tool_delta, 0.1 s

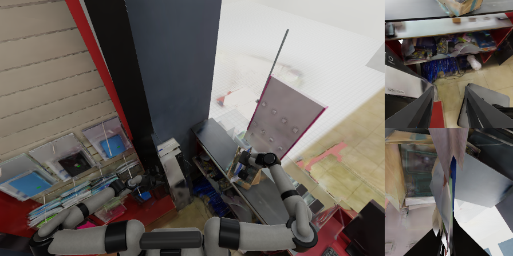R 301 890 513, -2 91 41, -87 -21 44, 4. L -180 941 424, 75 60 29, 36 -1 -93, 39. Camera 1159, 0 76 66, 100 0 0

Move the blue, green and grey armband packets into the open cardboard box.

R459480532482490500496 L500500500500500500501
